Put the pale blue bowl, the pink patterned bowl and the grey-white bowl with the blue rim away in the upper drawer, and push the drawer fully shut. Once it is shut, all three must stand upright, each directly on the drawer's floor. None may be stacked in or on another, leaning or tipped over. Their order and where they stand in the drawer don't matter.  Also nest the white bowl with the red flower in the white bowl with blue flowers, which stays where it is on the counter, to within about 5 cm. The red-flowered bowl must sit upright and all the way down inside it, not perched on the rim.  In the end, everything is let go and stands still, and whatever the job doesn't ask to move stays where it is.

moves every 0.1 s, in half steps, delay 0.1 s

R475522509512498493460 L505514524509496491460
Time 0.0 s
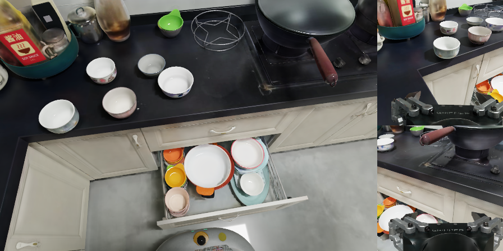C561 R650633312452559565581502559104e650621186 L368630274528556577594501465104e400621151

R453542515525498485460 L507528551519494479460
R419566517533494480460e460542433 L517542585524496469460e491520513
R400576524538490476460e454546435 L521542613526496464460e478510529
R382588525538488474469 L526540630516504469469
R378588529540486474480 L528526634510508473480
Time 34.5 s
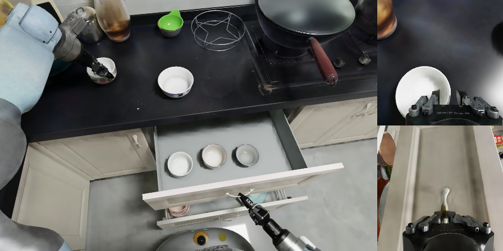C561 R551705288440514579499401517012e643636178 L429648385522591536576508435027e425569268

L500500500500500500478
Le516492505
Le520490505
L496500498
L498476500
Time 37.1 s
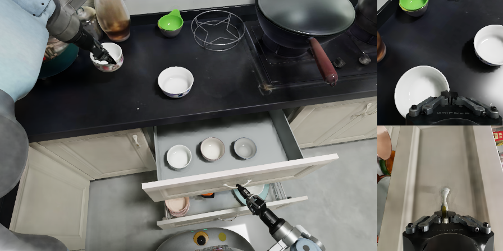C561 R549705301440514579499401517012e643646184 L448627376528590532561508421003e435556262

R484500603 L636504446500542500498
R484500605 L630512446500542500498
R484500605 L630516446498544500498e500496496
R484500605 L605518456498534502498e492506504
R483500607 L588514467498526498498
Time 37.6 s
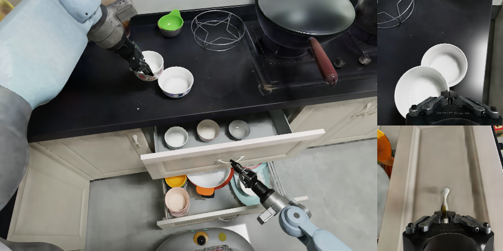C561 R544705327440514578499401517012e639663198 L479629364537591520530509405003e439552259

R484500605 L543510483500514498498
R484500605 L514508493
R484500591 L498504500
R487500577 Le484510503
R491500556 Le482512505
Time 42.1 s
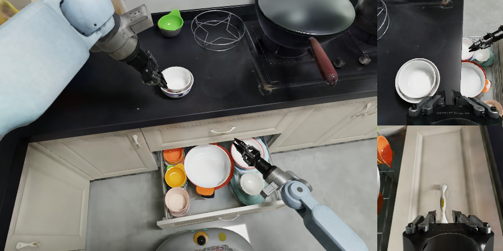C561 R551702343440513579499401516032e639669207 L486625351539590518524509403014e429551251

L498504498
hold
hold
hold
hold
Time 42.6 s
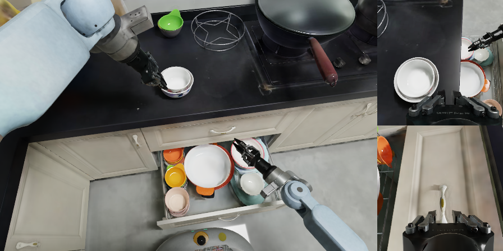C561 R551702343440513579499401516032e639669207 L486626351539590518524509403014e429551251

hold
hold
hold
hold
hold
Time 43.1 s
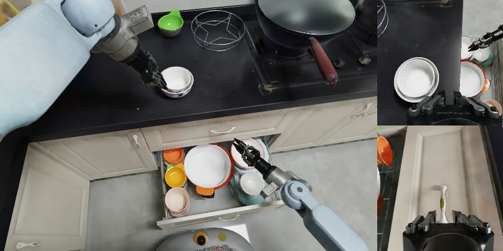C561 R551702343440514579499401516032e639669207 L486626351539591518524509403014e429551251

hold
hold
hold
hold
hold
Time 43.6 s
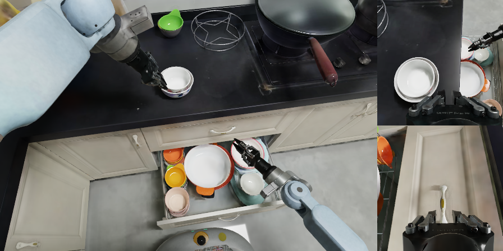C561 R551702343440514579499401516032e639669207 L486626351539591518524509403014e429551251

done
